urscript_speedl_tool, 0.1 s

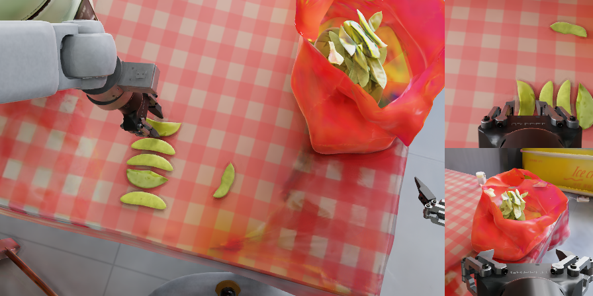R 351 844 205, -22 58 79, 96 1 26, 102. L -122 1007 329, 28 96 -4, -15 0 -99, 37. Camera 1021, 0 96 27, 100 0 0

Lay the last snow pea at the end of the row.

speedl(in_tool([0.000, 0.000, 0.000, 0.00, 0.00, 0.00]), a=5) # right
rq_move(0) # right
speedl(in_tool([0.014, 0.006, -0.046, 0.00, 0.00, 0.00]), a=5) # left
rq_move(166) # left
